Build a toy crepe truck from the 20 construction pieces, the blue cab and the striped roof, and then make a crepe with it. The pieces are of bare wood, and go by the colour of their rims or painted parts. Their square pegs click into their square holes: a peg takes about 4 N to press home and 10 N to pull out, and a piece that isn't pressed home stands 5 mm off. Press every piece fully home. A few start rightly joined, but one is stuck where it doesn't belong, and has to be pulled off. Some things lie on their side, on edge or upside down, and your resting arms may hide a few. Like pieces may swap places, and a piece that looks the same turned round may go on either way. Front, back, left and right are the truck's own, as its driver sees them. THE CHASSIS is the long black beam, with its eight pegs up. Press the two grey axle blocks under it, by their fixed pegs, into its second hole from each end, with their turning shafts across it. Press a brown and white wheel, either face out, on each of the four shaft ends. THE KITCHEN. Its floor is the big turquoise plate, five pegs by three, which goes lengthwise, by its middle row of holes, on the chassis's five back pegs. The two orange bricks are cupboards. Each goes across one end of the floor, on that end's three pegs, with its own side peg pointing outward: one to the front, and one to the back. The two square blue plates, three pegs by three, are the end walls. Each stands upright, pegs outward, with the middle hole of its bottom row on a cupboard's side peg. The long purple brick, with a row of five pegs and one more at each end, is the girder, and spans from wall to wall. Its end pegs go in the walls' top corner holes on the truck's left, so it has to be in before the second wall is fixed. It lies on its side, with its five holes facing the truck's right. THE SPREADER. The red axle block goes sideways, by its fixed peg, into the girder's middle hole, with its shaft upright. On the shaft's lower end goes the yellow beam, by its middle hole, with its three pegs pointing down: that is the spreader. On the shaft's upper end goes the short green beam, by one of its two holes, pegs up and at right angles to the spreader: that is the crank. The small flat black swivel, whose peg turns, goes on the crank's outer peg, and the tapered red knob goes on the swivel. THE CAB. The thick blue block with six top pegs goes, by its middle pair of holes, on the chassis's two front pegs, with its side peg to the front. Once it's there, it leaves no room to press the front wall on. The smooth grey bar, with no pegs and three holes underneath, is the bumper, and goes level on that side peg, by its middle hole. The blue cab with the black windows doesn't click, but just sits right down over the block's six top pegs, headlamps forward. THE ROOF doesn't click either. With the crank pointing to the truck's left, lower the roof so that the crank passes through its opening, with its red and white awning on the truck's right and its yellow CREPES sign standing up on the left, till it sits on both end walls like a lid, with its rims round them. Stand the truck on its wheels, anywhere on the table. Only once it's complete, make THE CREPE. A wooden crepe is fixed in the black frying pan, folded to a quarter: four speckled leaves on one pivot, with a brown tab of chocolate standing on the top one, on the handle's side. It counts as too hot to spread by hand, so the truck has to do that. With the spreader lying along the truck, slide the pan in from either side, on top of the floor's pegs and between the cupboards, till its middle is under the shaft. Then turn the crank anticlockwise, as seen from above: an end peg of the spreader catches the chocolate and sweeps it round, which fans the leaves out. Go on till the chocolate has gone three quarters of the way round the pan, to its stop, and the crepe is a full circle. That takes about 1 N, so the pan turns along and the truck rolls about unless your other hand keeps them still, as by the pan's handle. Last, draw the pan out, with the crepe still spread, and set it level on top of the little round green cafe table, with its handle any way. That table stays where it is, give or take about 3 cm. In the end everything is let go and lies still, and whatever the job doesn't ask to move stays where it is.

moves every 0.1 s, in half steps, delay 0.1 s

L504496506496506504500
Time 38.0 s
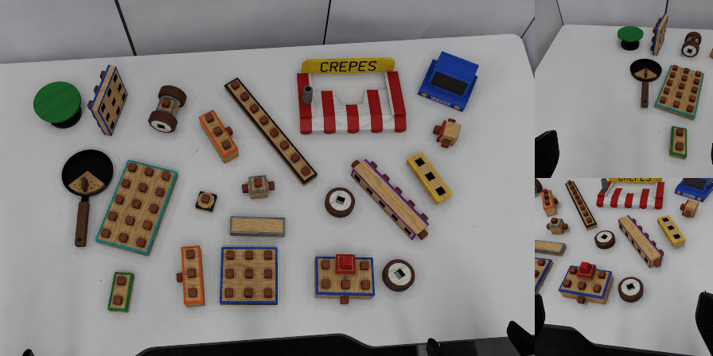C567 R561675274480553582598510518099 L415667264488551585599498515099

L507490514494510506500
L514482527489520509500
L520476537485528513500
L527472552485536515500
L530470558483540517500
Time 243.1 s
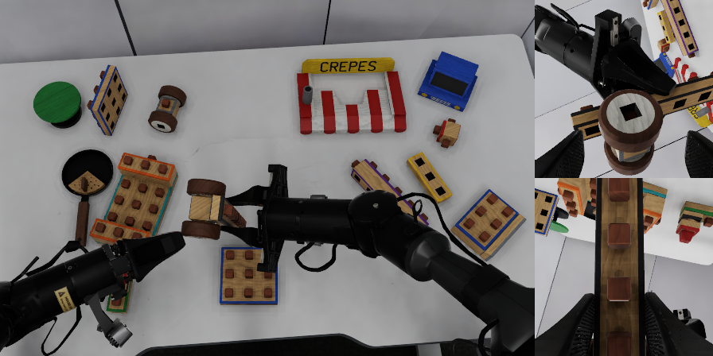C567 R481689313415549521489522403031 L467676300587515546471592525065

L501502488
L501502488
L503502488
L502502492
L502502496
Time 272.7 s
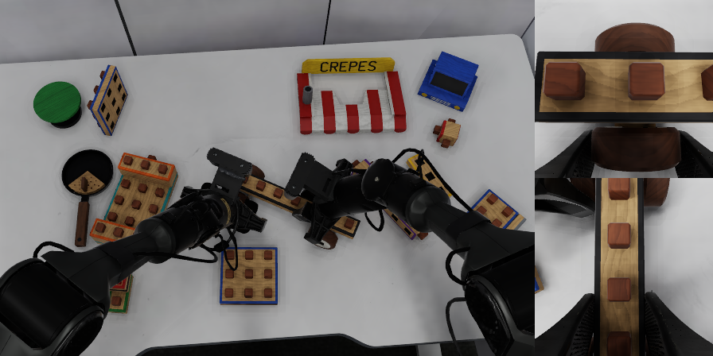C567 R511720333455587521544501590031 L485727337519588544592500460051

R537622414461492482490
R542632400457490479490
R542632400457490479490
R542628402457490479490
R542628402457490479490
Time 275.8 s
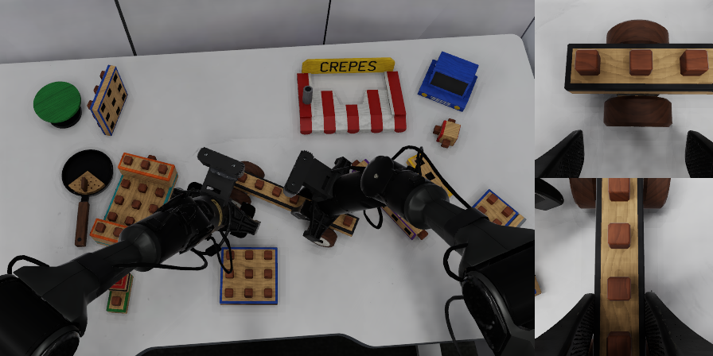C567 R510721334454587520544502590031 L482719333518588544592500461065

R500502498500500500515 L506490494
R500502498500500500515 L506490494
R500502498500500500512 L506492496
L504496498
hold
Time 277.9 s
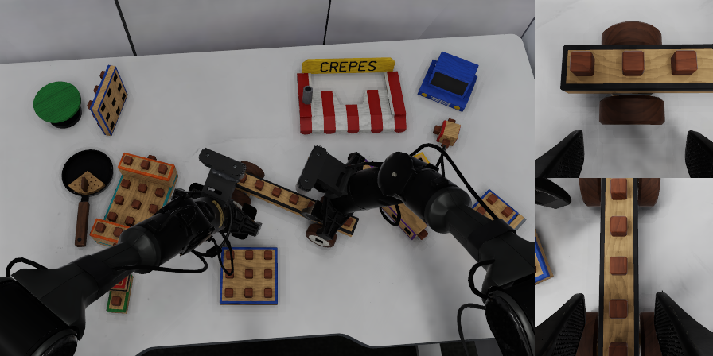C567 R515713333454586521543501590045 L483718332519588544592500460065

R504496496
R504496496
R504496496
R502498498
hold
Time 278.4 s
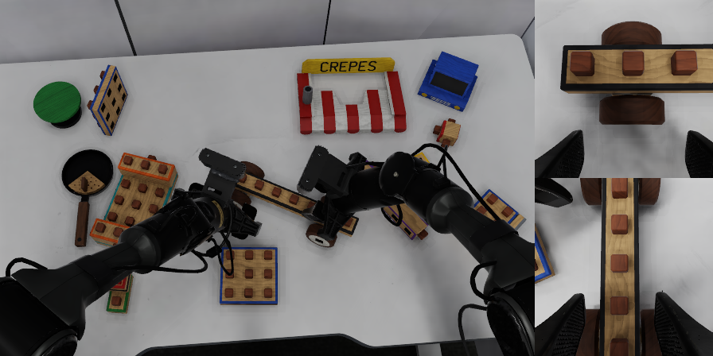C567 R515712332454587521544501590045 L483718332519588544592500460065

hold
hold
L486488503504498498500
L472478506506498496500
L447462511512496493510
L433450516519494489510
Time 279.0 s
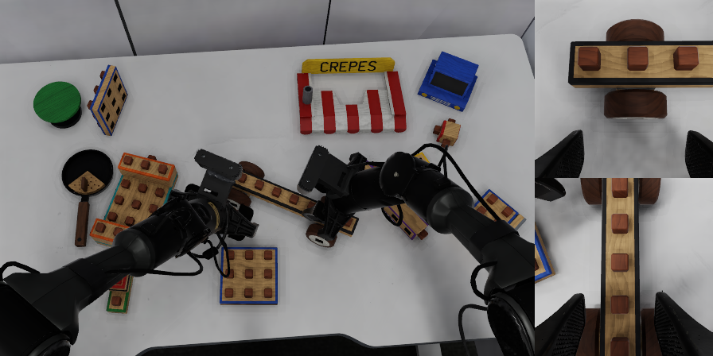C567 R515712332454587521544501590045 L478714332520586547592499462072

L415440513523494487521
L407434508527494486517
L410442498527494490516
L416454493525494491509
L434470490518494493500
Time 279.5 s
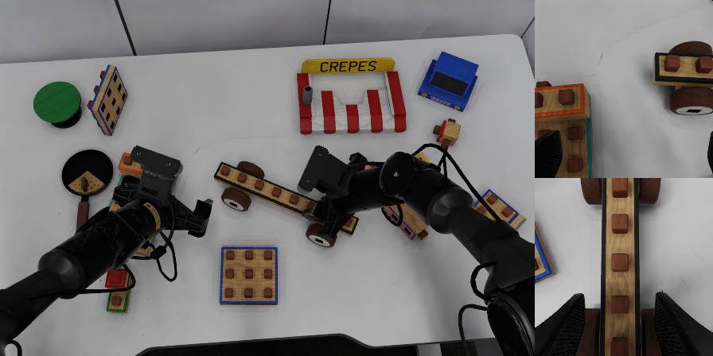C567 R515712332454587521544501590045 L459703331523576560594498467098

L437488480514496497500
L436500470510496499500
L442506468508496498500
L444514464508496500500
L444518459506496500500
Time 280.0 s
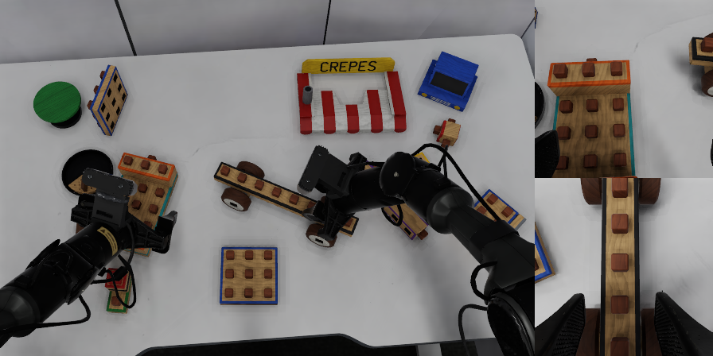C567 R515712332454587521544501590045 L446704323521573565596499470099

L449520457506498500500
L457518457504496498500
L466516464504496498500
L474512470
L477510477504498500500
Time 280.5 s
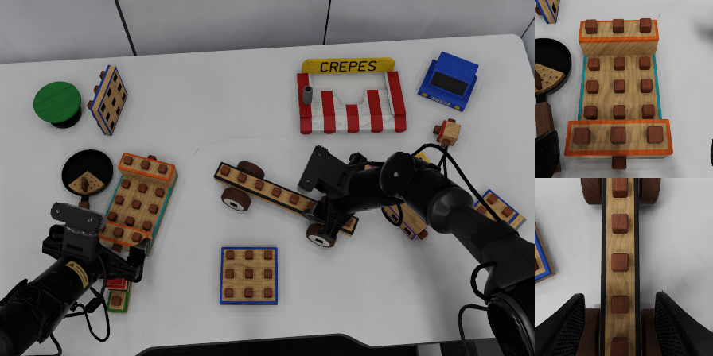C567 R515712332454587521544501590045 L437708314519573566596499473099

L481506481
L485504485
L491502491
L496506498
L498510504504500498500
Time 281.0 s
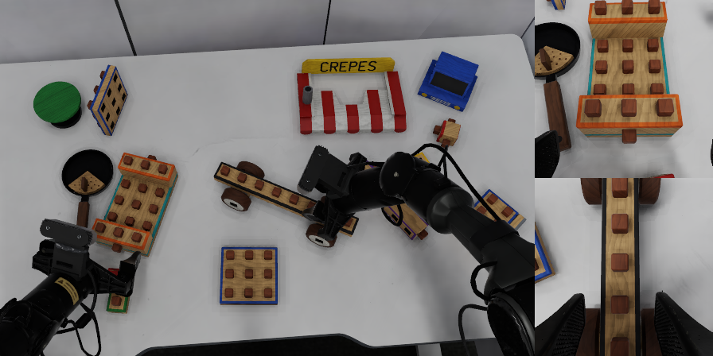C567 R515712332454587521544501590045 L435709311518573566597500474099

L500514506
L498518506
L496516506
L498512504
L498508502
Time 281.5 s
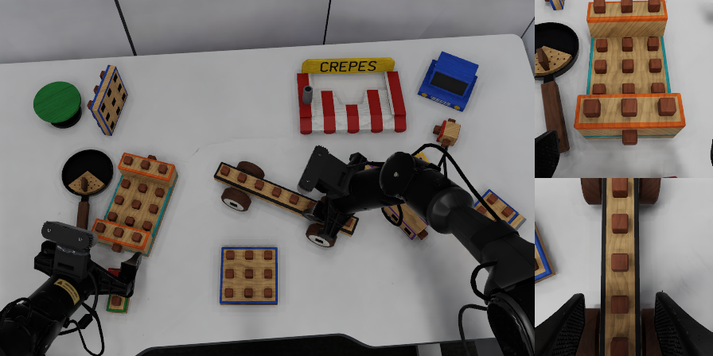C567 R515712332454587521544501590045 L435711312519571567596500473099

L498506502
L498506502
L500504502
hold
hold
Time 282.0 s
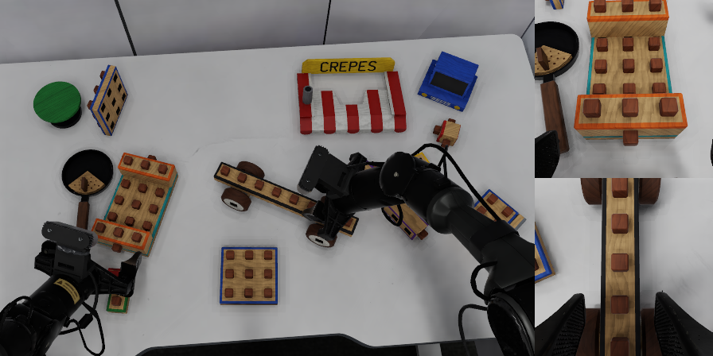C567 R515712332454587521544501590045 L435712312519571568596500474099

hold
hold
hold
L500506506
L501512510500498500500
L503512514
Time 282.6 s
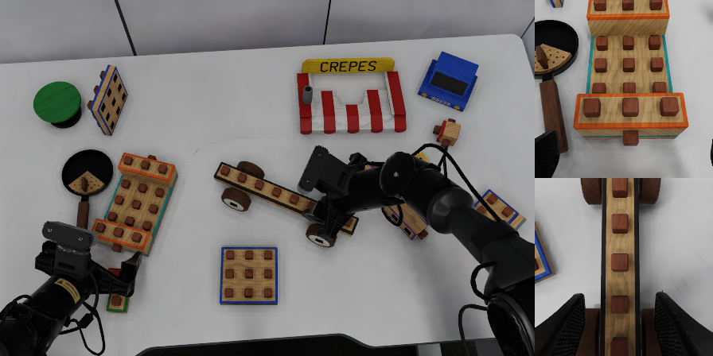C567 R515712332454587521544501590045 L435713312519572567597499474099

L503510516
L505508516
L507504518
L507502518
L507498514
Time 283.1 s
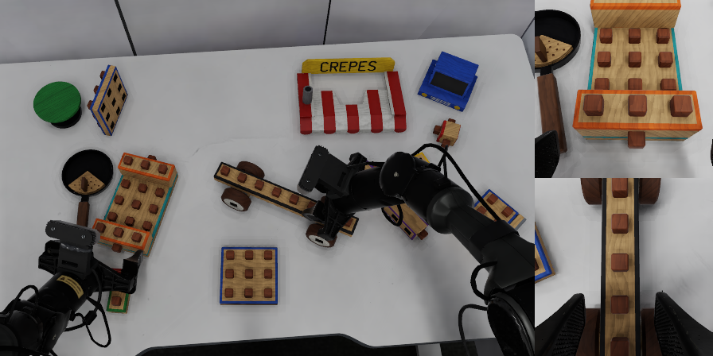C567 R515712332454587521544501590045 L434717314517572567597499476099

L507494512
L505492510
L505492508
L506494506
L506494506
L506494506
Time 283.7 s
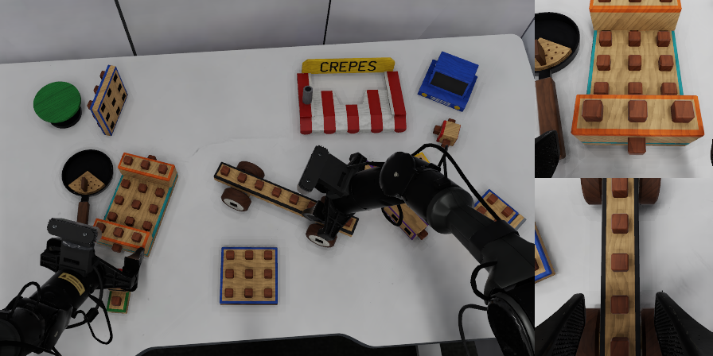C567 R515712332454587521544501590045 L435716315518572567597499476099

L504496504
hold
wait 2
L500502502
L502504502
L504510508
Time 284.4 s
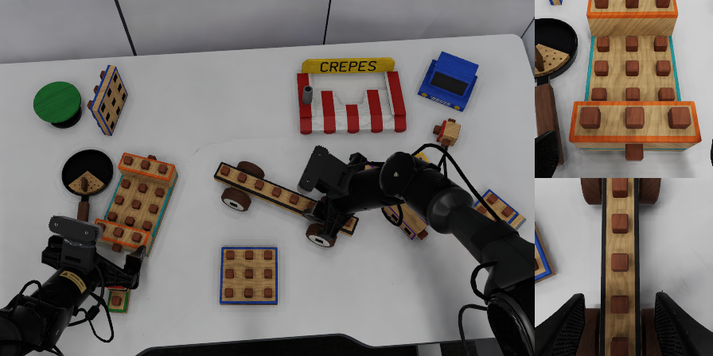C567 R515712332454587521544501590045 L435716316518572567597499475099

L505512512
L505512514
L503512514
L501508510
L501506510
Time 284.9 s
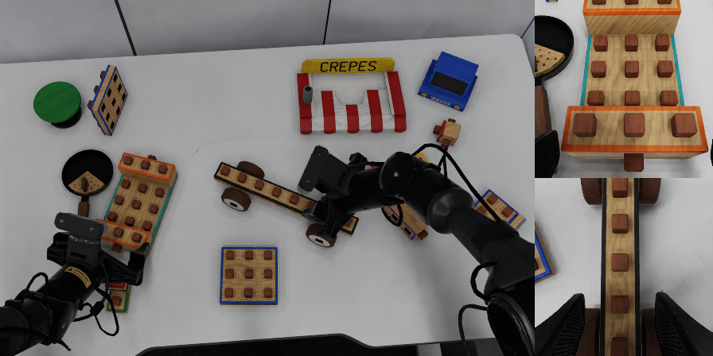C567 R515712332454587521544501590045 L436719318518572567597499475099

L503508512
L501508510
L502504506
hold
hold
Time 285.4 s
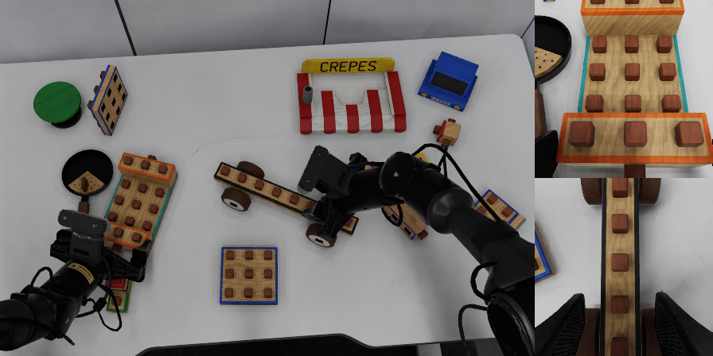C567 R515712332454587521544501590045 L436720319518572567597499475099

hold
L500500502502500500460
L500500502502500500460
L500500500500500500460
L500500500500500502460
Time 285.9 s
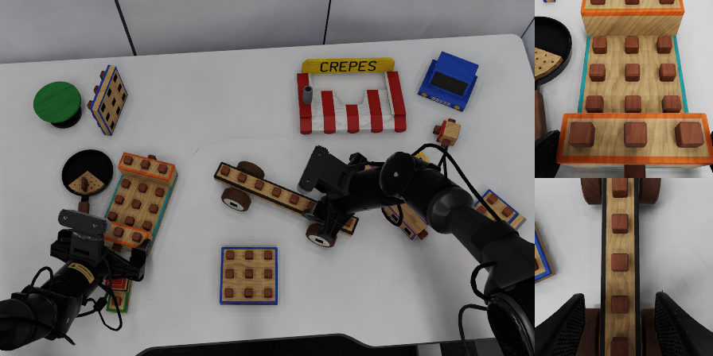C567 R515712332454587521544501590045 L436720319518571568597499475095

L500500500500500502460
hold
hold
hold
hold
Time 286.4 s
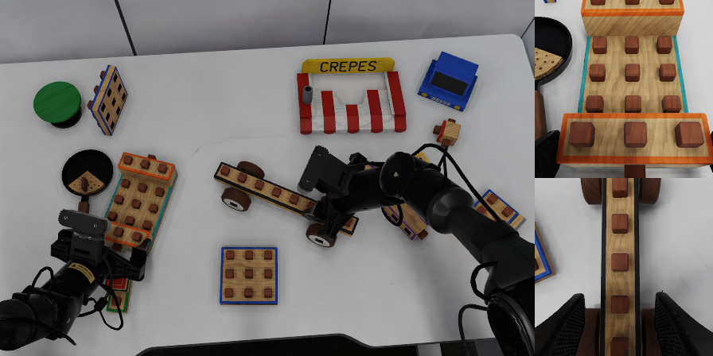C567 R515712332454587521544501590045 L436720319517571568597500475095

R516490501500504500500 L500484500
R530480500500508502500 L500468500
R552464497502516506500 L506446504502504502490
R566456494502520508500 L513424511506508504490
R581446487503524510500 L537406524511518511490
R587440481503528510500 L556396534515526515490
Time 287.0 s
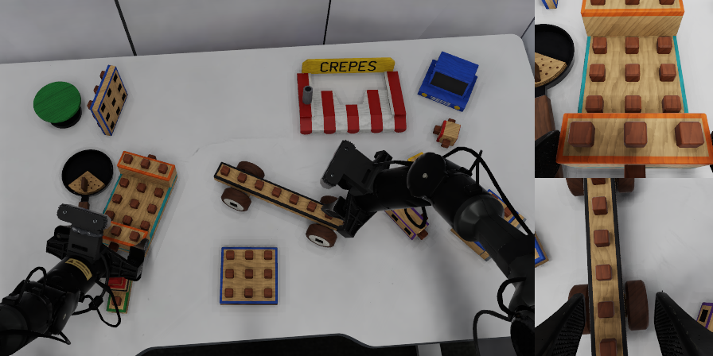C567 R529704332455584529555501583045 L439711320517574565595506468095

R582444475505526510500 L567400526515532515490
R574450472505526510500 L565408516513530511490
R560460474503522510500 L558422508510526507490
R558462470503522510500 L556436497506526504490
R558462464505524510500 L557444489504528504490
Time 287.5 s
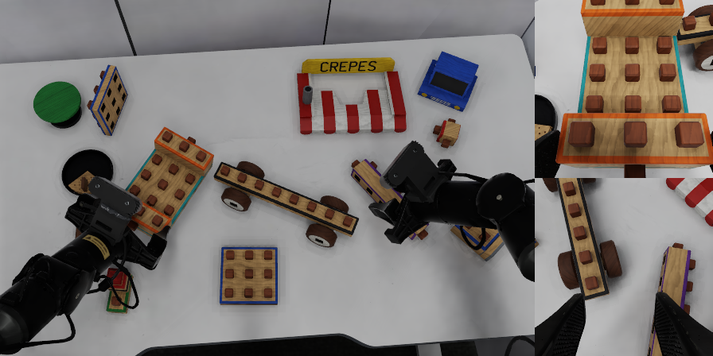C567 R544694327456581539568502573045 L451699321524574563585516450095

R552464463505522510500 L555450485504526502490
R551468457507524510500 L554460477500526502490
R551468451509526509500 L552468471498526502490
R543474455507524508500 L546472475498522500490
R541476448509526509500 L550474467496526500490
